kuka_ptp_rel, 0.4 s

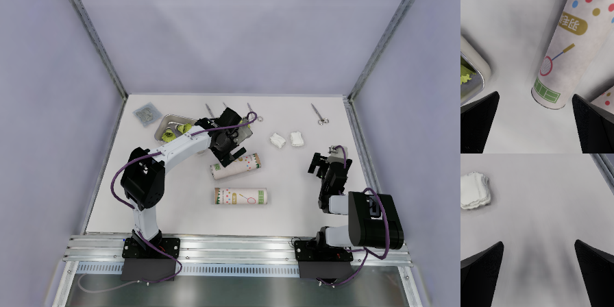R joints -5 79 10 53 9 1, 332 -360 70, 93 -24 -29, -24 -97 4, 84. L joints -39 108 88 -48 -4 18, 336 64 118, 34 -20 -92, -80 -58 -17, 84. Camera -171 16 963, 52 1 -86, 1 -100 -1

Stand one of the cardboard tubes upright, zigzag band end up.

R: PTP_REL {A1 0.00, A2 0.05, A3 0.00, A4 0.00, A5 0.00, A6 0.00}
L: PTP_REL {A1 -4.15, A2 13.81, A3 20.83, A4 -14.11, A5 -0.33, A6 3.51}
